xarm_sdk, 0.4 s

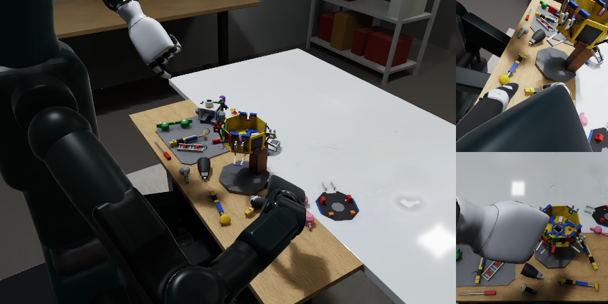R 383 -249 139, 0 83 -56, 95 18 26, 34, tips -28 53 215, -22 103 208, -28 67 143, -46 80 131, -69 90 130. L 310 67 340, 39 -3 -92, -20 -98 -6, 20, tips 8 74 218, 2 115 213, 16 74 153, 34 84 140, 58 94 142. Camera -34 -789 747, 42 69 -58, 85 -52 -1
right.set_servo_cartesian([383.0, -249.0, 138.8, 154.7, -52.0, 121.0])
right.set_gripper_position(304)
right.move_thumb(-28.5, 52.7, 214.8)
right.move_index(-21.7, 102.9, 208.0)
right.move_middle(-27.9, 66.8, 143.2)
right.move_ring(-45.8, 79.9, 130.8)
right.move_little(-69.2, 89.6, 130.0)
left.set_servo_cartesian([309.6, 67.3, 340.3, -176.5, -22.9, -12.8])
left.set_gripper_position(177)
left.move_thumb(8.2, 74.2, 217.6)
left.move_index(1.9, 114.6, 213.4)
left.move_middle(15.7, 73.5, 152.9)
left.move_ring(34.2, 84.2, 140.5)
left.move_little(58.2, 94.2, 142.2)

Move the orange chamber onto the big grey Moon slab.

right.set_servo_cartesian([386.9, -260.1, 124.3, 162.2, -44.5, 117.8])
right.set_gripper_position(279)
right.move_thumb(-28.5, 52.6, 214.8)
left.set_servo_cartesian([270.1, 98.1, 362.6, -178.4, -23.3, -13.1])
left.set_gripper_position(243)
left.move_thumb(8.4, 74.9, 217.5)
left.move_index(2.0, 114.1, 213.3)
